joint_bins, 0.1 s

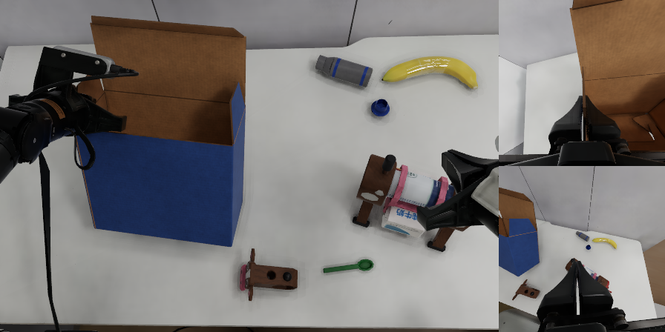R joints 28 36 -37 -16 39 17, 221 -233 317, 78 27 -56, 32 -95 -1, 0. L joints -8 79 -50 9 25 -2, 370 270 217, 62 -3 -78, -18 -98 -10, 2. Camera -11 -21 851, 40 5 -92, 1 -100 -5

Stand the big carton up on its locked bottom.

128 128 128 128 128 128 0 127 128 134 103 114 150 0
